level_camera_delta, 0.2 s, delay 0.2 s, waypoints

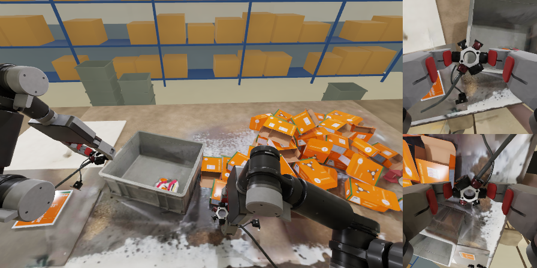R 91 673 333, -10 98 19, -6 18 -98, 71. L -424 530 517, 7 93 35, 98 0 -20, 74. Base. Camera 768, 0 63 78, 100 0 0

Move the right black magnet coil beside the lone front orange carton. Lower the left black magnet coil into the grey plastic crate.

R500500500500499499495 L501500500500500499492 B505492496
